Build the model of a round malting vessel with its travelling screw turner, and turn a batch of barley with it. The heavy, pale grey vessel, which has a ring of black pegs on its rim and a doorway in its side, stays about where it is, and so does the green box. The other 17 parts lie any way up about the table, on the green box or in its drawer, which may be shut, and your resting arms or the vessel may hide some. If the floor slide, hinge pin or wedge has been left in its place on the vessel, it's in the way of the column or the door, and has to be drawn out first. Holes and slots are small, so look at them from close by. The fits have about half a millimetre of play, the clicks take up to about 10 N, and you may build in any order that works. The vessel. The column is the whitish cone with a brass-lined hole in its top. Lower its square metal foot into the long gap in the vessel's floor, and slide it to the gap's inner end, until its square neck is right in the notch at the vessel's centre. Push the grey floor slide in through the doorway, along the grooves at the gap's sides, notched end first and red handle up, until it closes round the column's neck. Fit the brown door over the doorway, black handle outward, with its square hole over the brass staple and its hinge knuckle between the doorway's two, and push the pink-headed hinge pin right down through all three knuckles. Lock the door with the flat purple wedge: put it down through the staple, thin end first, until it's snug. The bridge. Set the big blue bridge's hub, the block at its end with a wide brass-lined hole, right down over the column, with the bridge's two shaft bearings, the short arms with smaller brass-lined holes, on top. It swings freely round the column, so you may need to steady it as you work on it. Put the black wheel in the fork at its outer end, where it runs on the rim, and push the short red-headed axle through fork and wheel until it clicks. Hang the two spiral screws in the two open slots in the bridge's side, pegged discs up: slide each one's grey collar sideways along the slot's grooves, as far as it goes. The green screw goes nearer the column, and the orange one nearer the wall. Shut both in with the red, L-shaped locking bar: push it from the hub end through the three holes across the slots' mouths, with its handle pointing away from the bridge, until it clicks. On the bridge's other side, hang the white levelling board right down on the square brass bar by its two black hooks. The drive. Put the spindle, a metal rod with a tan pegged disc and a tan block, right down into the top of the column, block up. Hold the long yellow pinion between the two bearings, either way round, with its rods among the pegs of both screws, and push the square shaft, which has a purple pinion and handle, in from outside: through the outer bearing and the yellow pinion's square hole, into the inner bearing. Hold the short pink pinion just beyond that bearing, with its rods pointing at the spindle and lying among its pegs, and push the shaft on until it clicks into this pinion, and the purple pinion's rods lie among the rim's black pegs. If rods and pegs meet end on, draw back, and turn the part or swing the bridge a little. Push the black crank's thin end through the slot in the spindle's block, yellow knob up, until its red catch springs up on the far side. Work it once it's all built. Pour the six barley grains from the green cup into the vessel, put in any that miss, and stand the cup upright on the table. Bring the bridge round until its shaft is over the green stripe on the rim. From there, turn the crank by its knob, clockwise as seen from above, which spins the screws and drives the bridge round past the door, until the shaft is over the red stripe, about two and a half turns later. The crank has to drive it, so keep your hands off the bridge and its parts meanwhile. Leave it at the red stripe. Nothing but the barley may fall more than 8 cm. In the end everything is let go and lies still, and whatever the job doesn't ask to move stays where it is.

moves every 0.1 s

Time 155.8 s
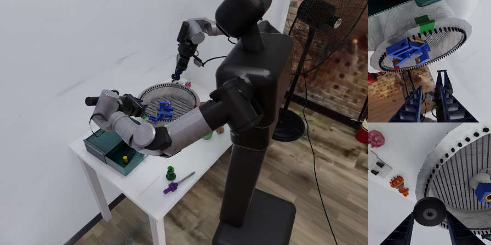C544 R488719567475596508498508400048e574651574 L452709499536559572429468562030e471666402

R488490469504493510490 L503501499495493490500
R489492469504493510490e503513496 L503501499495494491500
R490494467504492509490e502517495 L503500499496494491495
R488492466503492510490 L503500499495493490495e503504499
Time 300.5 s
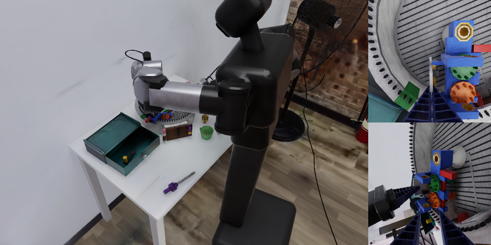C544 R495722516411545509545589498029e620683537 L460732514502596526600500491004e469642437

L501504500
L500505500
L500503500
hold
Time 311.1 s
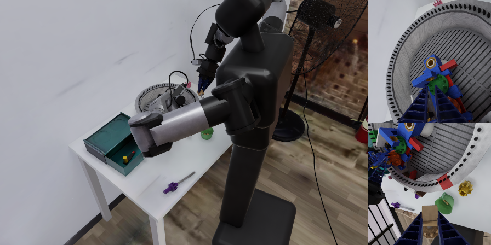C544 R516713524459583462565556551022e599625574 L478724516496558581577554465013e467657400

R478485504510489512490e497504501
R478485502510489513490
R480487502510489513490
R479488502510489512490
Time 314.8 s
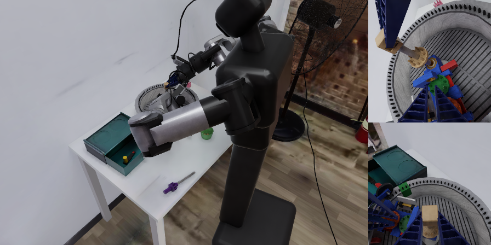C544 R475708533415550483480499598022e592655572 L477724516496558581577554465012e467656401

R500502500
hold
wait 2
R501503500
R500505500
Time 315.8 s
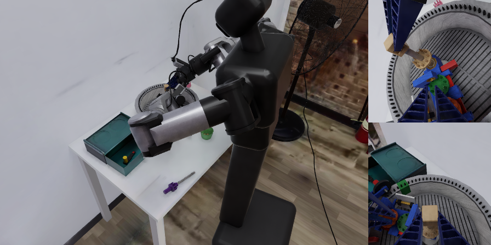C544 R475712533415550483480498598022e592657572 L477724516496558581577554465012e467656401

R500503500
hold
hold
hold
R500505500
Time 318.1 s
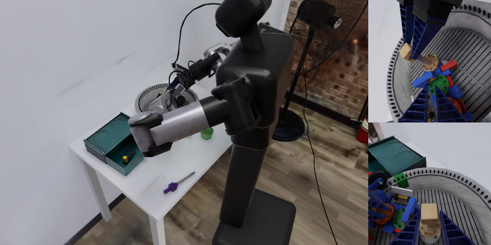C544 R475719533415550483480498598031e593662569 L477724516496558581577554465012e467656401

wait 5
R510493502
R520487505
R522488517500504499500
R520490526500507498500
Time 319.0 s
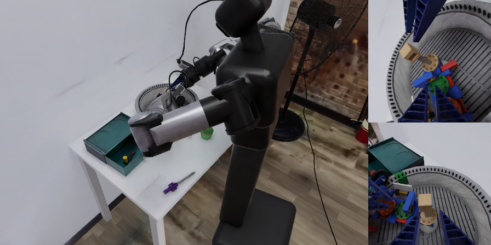C544 R482715537415550486483499599031e599656570 L477724516496558581577554465012e467656401

R515492524501506499500
R513499525501507499505
R515505530499509498505
R515508532500509498500
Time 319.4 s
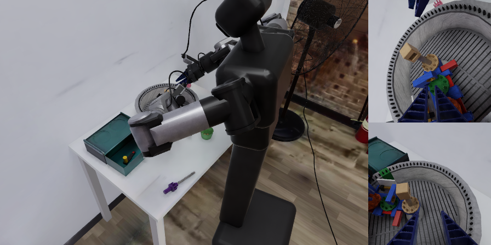C544 R488715548415552495494500600035e606652570 L477724516496558581577554465012e467656401

R514510532501509498500
R514513532500509498500
R514514531500509498500
R514515530500509498506
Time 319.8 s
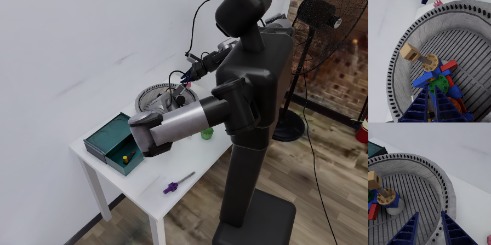C544 R494720560416554506507500600037e611651568 L477724516496558581577554465012e467656401

R513516530499509498506
R513516529499508498500
R513518529500508498500
R513520529500509498500e507513491
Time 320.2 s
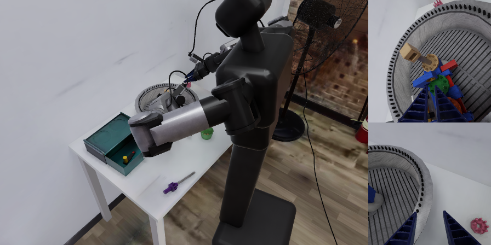C544 R499727572419556515518500598041e614654565 L477724516496558581577554465012e467656401

R512519528500508498500
R512519528499508498506
R513521528499508498506
R513521526500508498500
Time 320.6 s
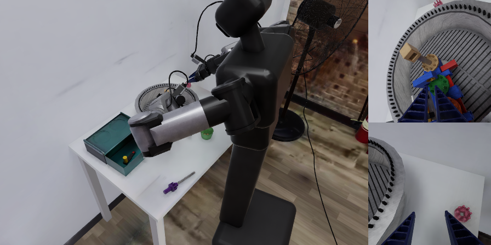C544 R504735583422558524529500596046e615658563 L477724516496558581577554465012e467656401

R512523525500508499500
R511524525500507499500
R511523523500507498500
R506514514500504499500
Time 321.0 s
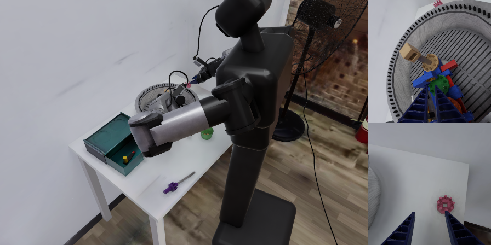C544 R509744592426560531538499592046e615664560 L477724516496558581577554465012e467656401

R504512509500503499506
R503514509500503499506
R504514509
R503511507500502500500
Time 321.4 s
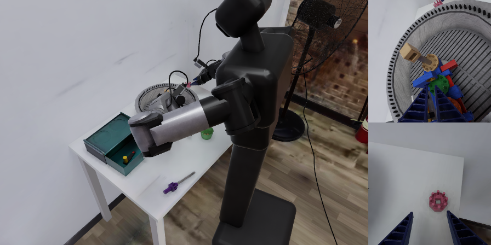C544 R510749595427560533541499591052e614666559 L477724516496558581577554465012e467656401

R502509506
R501506505
R501505505500501499500
R501505503
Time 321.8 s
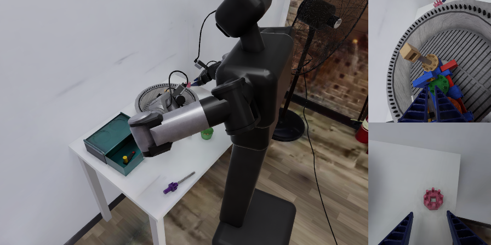C544 R511751597428560535543499590052e614668558 L477724516496558581577554465012e467656401

R501505503499501500500
R502506503499502500500e500506496
R501505502e500506496
R501502503
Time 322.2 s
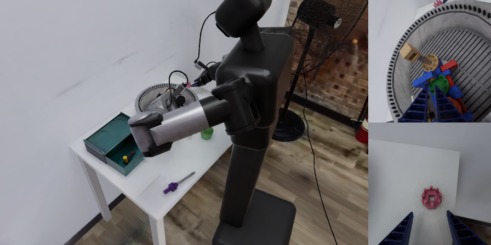C544 R512753598429561535544500590052e613670557 L477724516496558581577554465012e467656401

R501501502
hold
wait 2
R495505504
R490510507500499500500
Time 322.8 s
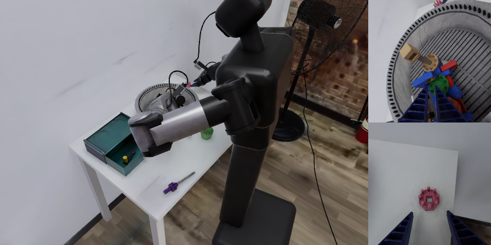C544 R510754599429561535544500590052e612671558 L477724516496558581577554465012e467656401

R490509505
R493508504
R493507502
R494506501
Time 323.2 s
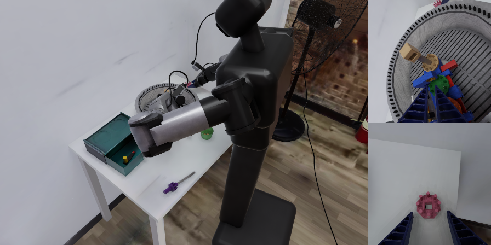C544 R507757601429561535544499590052e607672558 L477724516496558581577554465012e467656401

R495504501
R496504501
R495504501
R495505501
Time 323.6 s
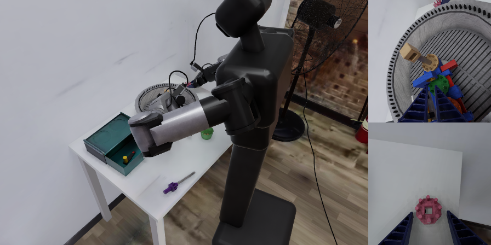C544 R506759602429561535544499590052e605673559 L477724516496558581577554465012e467656401

R495504501
R497503500
hold
hold
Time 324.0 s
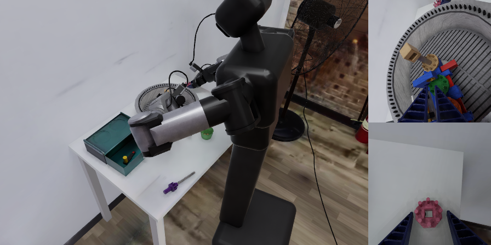C544 R505760602429561535544499590052e604674559 L477724516496558581577554465012e467656401

R500500499499499501460
R500500499499499501460
R501500502500500500463
R500500500500500500466
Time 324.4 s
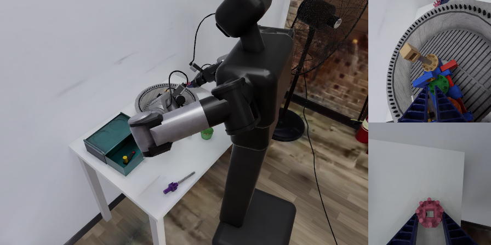C544 R505760602428560534543500590036e604674559 L477724516496558581577554465012e467656401

R500500500500500500466
R500500500500500500466
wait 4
R501488499
R502475498499501499490
R506479494493505496490
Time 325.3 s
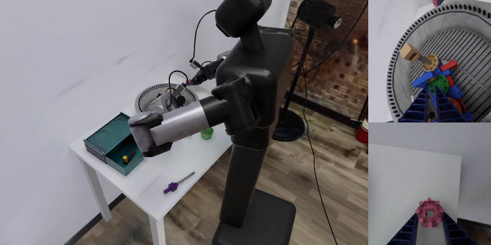C544 R506754602430563534545502589036e606669562 L477724516496558581577554465012e467656401

R509490487487508494490
R511497483486509493490
R511498483487509492490
R511498483486509492490
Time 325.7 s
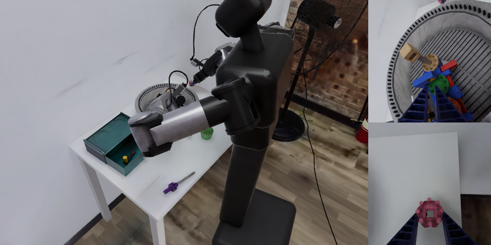C544 R511753595442577529559515580036e605660567 L477724516496558581577554465012e467656401

R510497484486509493490
R511498485486509493490
R512499485486509493490
R512498486487509493490
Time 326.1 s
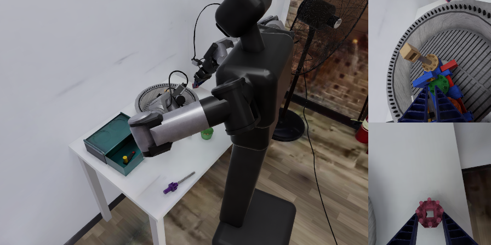C544 R516753588454587518571524566036e602654570 L477724516496558581577554465012e467656401

R511498485487509492490
R511498485486509492490
R511497487486509493490
R512498488487510493490
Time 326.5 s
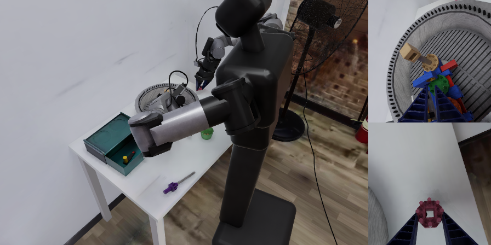C544 R522753581466594504583528549036e600652572 L477724516496558581577554465012e467656401

R511498488487510493490e497504499
R511497487486509493490
R511498485486510493490
R510498486486510493490
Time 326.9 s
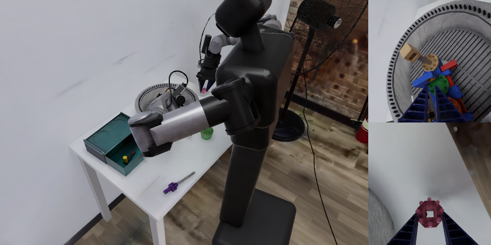C544 R527752574476596488591526531036e598654572 L477724516496558581577554465012e467656401

R509498485486510493490
R510498487486510493490
R510498486486510493490
R511498486486510493490
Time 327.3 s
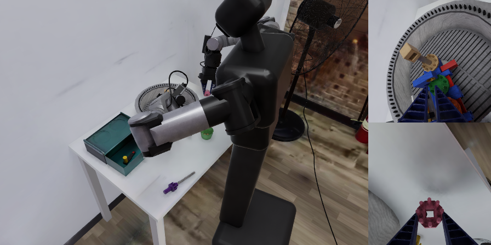C544 R532752568484594470597520512036e596656571 L477724516496558581577554465012e467656401

R510498485486510493490
R510499486486510493490
R510498486486510493490
R510499487487509493490
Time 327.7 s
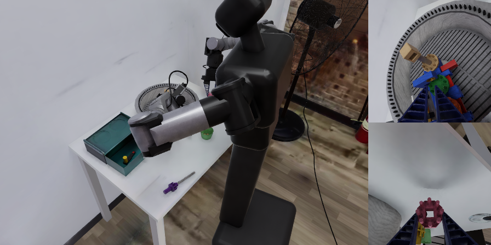C544 R537751561488587453599511495036e594659570 L477724516496558581577554465012e467656401

R508499489489508494490
R506499490491507495490
R503500495495504498490
R502503497497502499490
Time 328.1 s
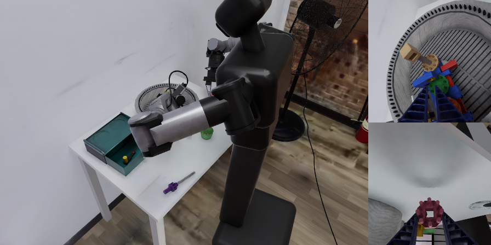C544 R540751558489583445599504486036e593662569 L477724516496558581577554465012e467656401

R502504496497502499490
R501505496497502499490
R501505496497501499490
R501504496497501499490
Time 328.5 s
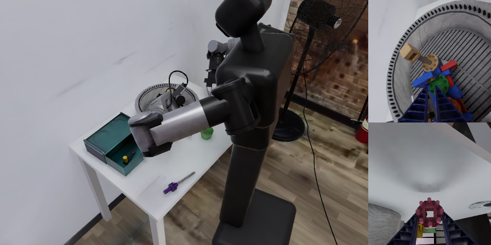C544 R541753557489581442599502484036e592664568 L477724516496558581577554465012e467656401

R501504496497502499490
R501503497498502499490
R500501498
hold
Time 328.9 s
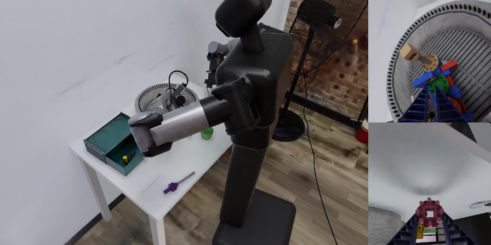C544 R541754556489580440598500482036e591665568 L477724516496558581577554465012e467656401

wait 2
R500503499
R500505500
R500504500
R500504500
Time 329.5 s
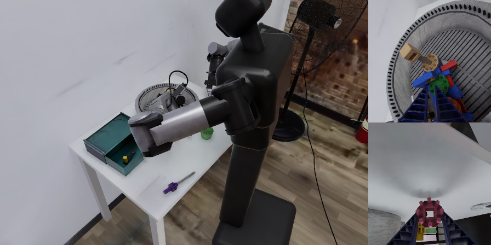C544 R541755556489579440598500481036e590666567 L477724516496558581577554465012e467656401

R500506500
R499505501
R499502501
hold
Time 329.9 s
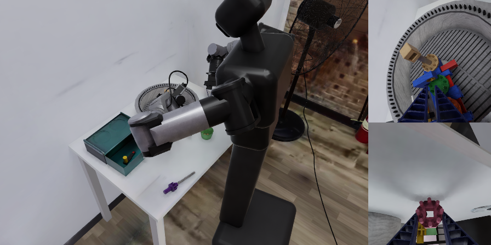C544 R541757556488579440598500481036e589667567 L477724516496558581577554465012e467656401

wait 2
R501500500500499500514
R500500500500500500509
R500500500500500500507
hold
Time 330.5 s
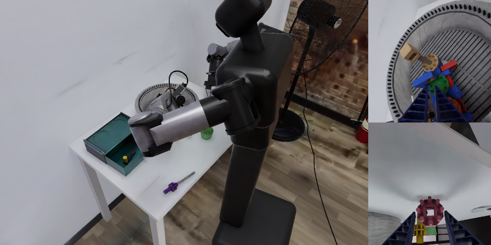C544 R541757556489579440598500482045e589667567 L477724516496558581577554465012e467656401

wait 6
R501490508
R503480516
R500477517506498501500
R499480510511495502500
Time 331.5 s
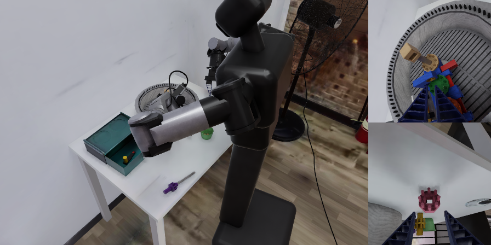C544 R542750561490582444599501484045e592661570 L477724516496558581577554465012e467656401

R499488497514492503500
R499496490516491503500
R499498486515490504500
R500498486515489504500
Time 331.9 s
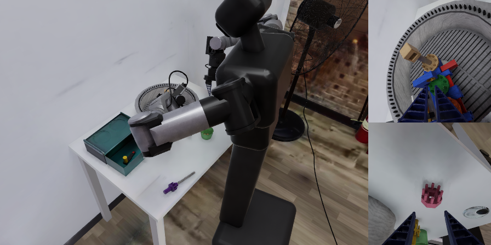C544 R541748558492593464600508497045e600652572 L477724516496558581577554465012e467656401

R500499486515488504500
R499499485513487505500
R500499485513487505500
R500499486513488505500
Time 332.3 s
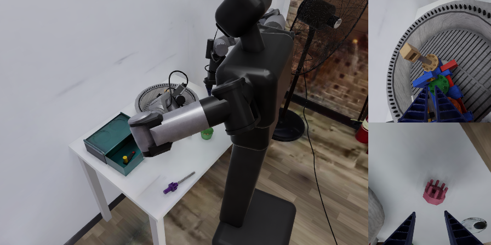C544 R540748554490598484598513517045e603647572 L477724516496558581577554465012e467656401

R500498485511487506500
R500499486511486507500
R500499487511486507500e508504497
R500499485510486506500e508507496
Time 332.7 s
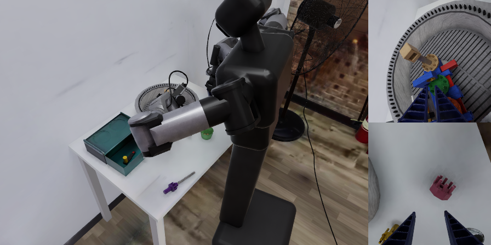C544 R539748550482598499590517539045e605646571 L477724516496558581577554465012e467656401

R499499485509487507495
R500499485509486508495
R501500485509486508500
R500500485508486508500
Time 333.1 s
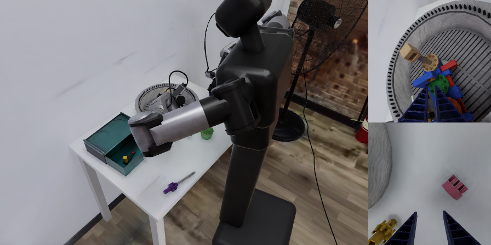C544 R538747546469595510578519560040e609649569 L477724516496558581577554465012e467656401

R501500485507486508500
R501500485507486508500
R502500485507487509500
R501500485506487509500
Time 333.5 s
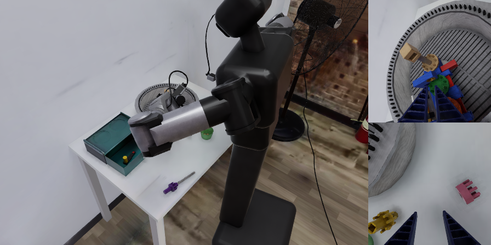C544 R536746541454588514561520577040e614651566 L477724516496558581577554465012e467656401

R502501485506486509500
R501501487506486510500
R503502486505487509500
R503502488506487510500e522502484
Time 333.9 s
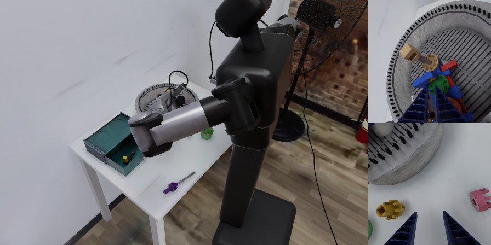C544 R535746536438578511539519590040e621651561 L477724516496558581577554465012e467656401

R502502488505487511500e523502482
R503502490505488510500
R502501491506488511500
R501501490505488512500
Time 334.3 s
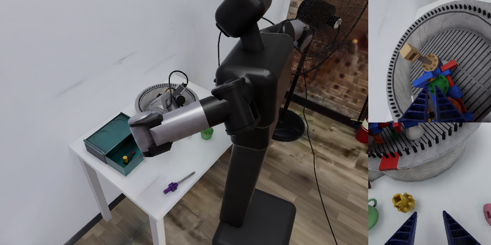C544 R534745531423564503517516597040e631653551 L477724516496558581577554465012e467656401

R502503491504489512495
R502503493505489512495
R500502494504491510500
R506504502503496506500
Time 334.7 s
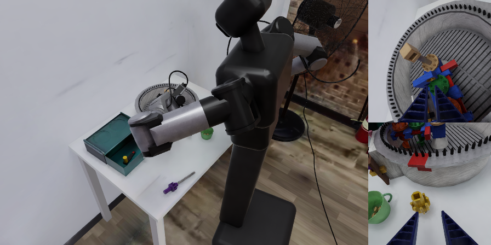C544 R533745525414550492498512599036e642663524 L477724516496558581577554465012e467656401

R505501503504495508500
R503500498503492511500e492521460
R501500497502493511500
R500501498502495509500
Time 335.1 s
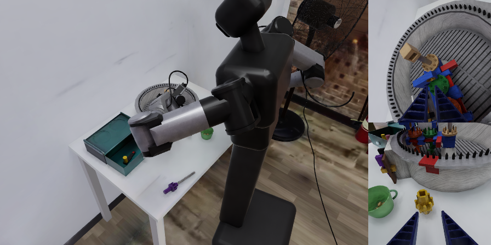C544 R534745524409538485486505599036e640671506 L477724516496558581577554465012e467656401

R499501499500497504500
R499500499500497505500
R499498496502494508500
R499500496501495508500
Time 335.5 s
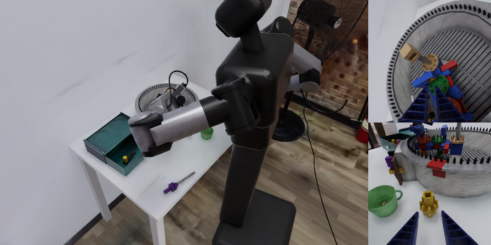C544 R534745522407529479478502598036e637675505 L477724516496558581577554465012e467656401

R498500498501496506500
R499500500501498503500
hold
hold
